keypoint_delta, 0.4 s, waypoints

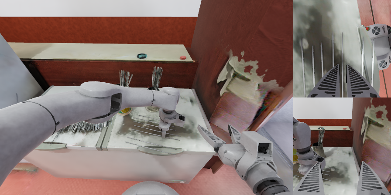R 285 430 289, 0 36 93, 100 0 0, 119. L 108 688 409, 0 100 0, -26 0 -97, 19. Base. Camera 715, 0 67 75, 100 0 0

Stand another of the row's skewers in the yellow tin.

R500500500 L501499502501501505499501495 B500500500
